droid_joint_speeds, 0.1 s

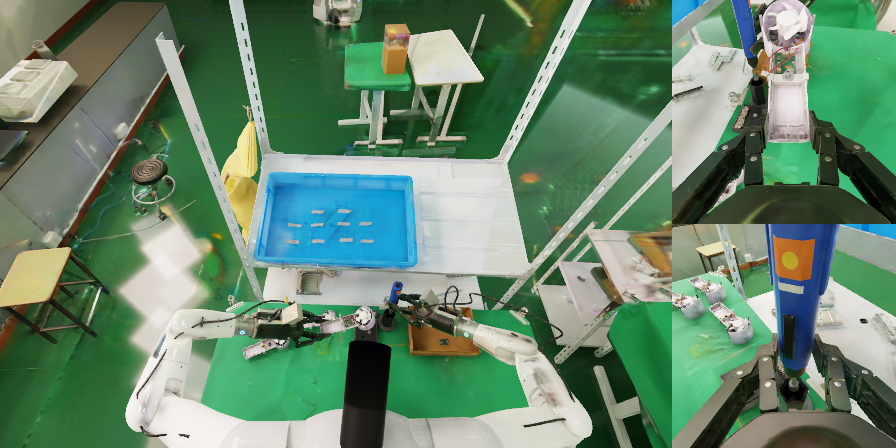R joints 59 -30 -46 65 -28 -51 -13, 495 -170 194, 56 74 -37, 80 -60 0, 34. L joints -77 32 34 -79 57 80 -15, 370 68 258, 15 -87 -47, -99 -17 0, 40. Camera -78 49 1335, 63 -1 -78, -1 -100 1

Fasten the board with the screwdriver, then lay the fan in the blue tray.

[-0.01, -0.06, 0.00, -0.09, 0.00, -0.03, -0.06, 1.00, -0.29, 0.08, -0.01, 0.01, -0.07, 0.07, -0.24, 1.00]
